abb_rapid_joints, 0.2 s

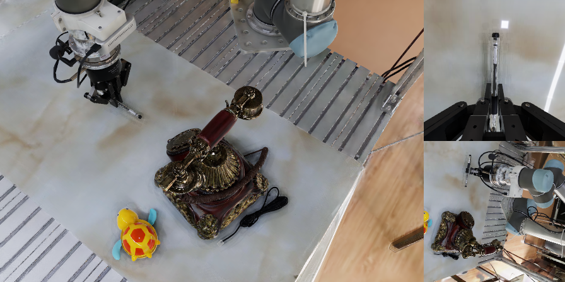R joints -29 -85 108 -113 -90 -120, 484 -138 28, -1 0 -100, 100 7 -1, 9. Camera 767 332 750, -40 -27 -87, -60 80 3
MoveAbsJ [-28.6,-84.7,107.8,-112.6,-90.3,-120.4], vmax, fine, tool0;
g_MoveTo 9.5;

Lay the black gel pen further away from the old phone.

MoveAbsJ [-28.5,-84.9,107.5,-112.2,-90.2,-120.3], vmax, fine, tool0;
g_MoveTo 0.0;
